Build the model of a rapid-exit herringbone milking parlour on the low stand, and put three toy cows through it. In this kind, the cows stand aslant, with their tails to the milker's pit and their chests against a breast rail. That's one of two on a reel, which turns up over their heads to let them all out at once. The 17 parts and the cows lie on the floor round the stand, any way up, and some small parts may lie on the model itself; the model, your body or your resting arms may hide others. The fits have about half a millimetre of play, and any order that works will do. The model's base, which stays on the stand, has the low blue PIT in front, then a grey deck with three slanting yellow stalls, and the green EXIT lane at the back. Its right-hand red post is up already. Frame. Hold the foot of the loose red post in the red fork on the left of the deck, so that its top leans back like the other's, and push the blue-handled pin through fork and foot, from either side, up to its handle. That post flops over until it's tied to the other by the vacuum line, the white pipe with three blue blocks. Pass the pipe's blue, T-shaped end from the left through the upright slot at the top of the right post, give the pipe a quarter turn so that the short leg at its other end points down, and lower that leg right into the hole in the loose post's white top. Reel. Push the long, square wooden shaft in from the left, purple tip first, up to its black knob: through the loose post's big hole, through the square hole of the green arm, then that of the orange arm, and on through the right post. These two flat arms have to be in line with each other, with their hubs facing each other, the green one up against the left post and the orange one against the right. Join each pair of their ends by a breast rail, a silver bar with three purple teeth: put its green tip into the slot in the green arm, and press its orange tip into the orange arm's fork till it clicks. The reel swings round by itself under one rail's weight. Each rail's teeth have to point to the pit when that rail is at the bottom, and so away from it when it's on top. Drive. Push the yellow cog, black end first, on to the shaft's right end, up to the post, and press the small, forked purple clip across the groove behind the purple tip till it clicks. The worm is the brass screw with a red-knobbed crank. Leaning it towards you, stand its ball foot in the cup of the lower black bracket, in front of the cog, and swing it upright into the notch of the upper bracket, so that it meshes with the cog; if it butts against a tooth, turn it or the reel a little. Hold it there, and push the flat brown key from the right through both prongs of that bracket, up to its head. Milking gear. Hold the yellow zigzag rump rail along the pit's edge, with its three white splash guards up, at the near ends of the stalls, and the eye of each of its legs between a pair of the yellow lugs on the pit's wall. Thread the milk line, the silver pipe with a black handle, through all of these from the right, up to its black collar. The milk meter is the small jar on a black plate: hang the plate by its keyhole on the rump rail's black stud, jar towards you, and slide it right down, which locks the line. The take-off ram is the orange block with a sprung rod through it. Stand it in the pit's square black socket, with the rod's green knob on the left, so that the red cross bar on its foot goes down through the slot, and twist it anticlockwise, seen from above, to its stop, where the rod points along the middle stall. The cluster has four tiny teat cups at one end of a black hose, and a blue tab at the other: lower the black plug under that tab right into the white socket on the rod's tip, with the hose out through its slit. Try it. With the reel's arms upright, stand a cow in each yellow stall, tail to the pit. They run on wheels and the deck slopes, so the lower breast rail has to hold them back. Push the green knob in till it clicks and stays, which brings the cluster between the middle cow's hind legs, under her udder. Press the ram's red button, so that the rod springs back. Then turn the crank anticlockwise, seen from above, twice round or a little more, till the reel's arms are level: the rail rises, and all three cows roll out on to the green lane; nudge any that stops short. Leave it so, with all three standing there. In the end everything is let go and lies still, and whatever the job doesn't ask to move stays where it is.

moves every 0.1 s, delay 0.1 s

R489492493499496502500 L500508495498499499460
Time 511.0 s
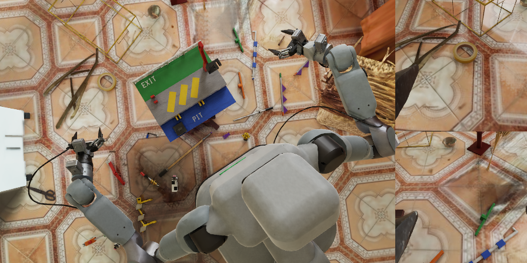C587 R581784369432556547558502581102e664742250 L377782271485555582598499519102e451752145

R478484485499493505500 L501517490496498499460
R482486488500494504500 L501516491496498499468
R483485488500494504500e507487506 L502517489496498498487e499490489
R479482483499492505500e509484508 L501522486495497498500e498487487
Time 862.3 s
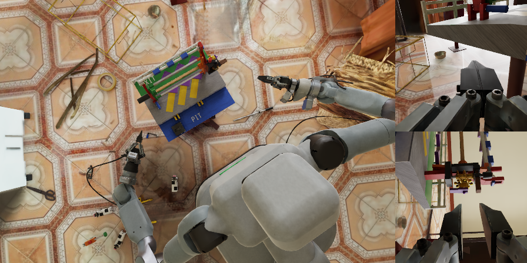C587 R562774324403500523500400502019e674699272 L431804271525506597597506475000e458751136

L497500500
L498500500
hold
hold
R507509499497503497540 L499504490498498502540
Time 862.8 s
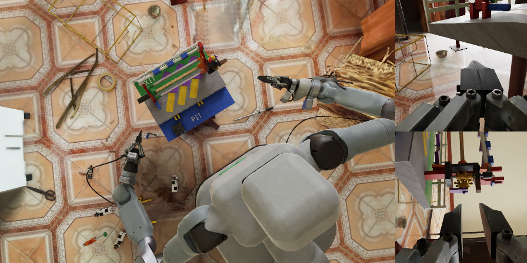C587 R562774324403500523500400502019e674699271 L431805271524506597597505476000e459750136

R513518497495507493540 L498510481496496503540
R517524494493509491532 L501515473494496503540
R518525493493510491514 L502516470493496504528e519491479
R519526493493510490500 L501516469493495504516e524493479
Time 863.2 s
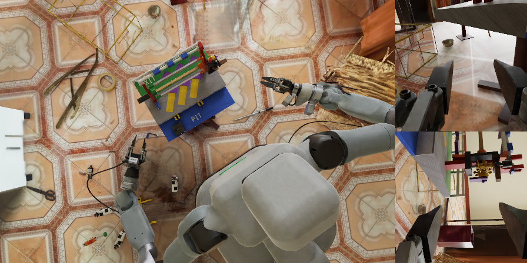C587 R568782323406512532490401510059e676697264 L429809263518514597598509480044e461746130

R519526493492510490500 L500514469494494503507
R518526494492510490500 L501515469493495503500
R518527493492510490500e503499475 L501516469493495504500e522491483
R517527493491510491500e502502475 L501516469493495504500e526495484
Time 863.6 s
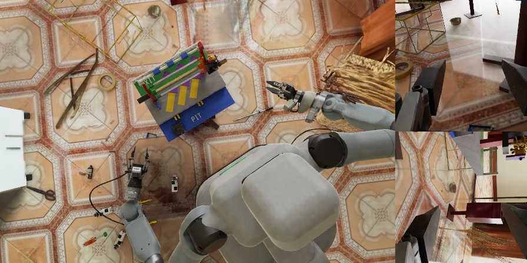C587 R576794320415531543477406524061e677694256 L428816250509524597598513487054e468741122

R516527494491510492500 L500515469494494503500
R514527493491509492500 L499515470494494504500
R515529492490509492500 L500516470493495504500
R515530492488509493500e500505491 L501516469493495503500
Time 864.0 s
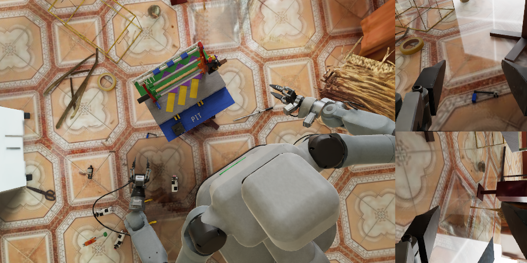C587 R584806318427547549470413540061e677694250 L427823237500534594598519493054e477738116

R514531492488508493500e500507492 L500515469493494504500e527496490
R514529495488507493500 L501516468493494504500e530498491
R515528496487506493500 L500514469494494504500
R516528497487505494500 L499515470494495504500
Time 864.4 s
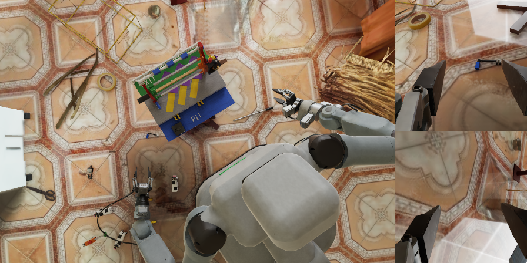C587 R591819315439564547467426559061e677696249 L427829224490543590597525499054e486735112

R518528499487505494500 L500516469493495503500
R520529499486505494500 L500517468493494503500
R519529499485504494500 L500516468493494504500e523497496
R518530498485503496500 L501517469493494504500e523499497
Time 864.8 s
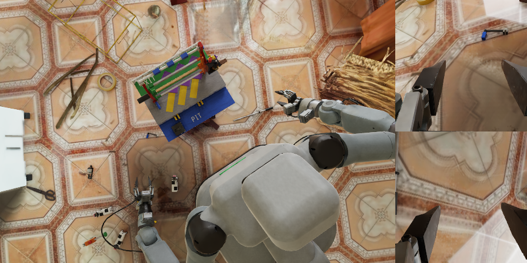C587 R598830313448578536467443576061e677697256 L426836211481551584595531503054e493733110

R516530497485502497500 L499515469494494504500
R517533495484502497500 L500516469494494503500
R515532496484502498500 L500517467493494503500
R515533495484502498500 L500517467493494504500
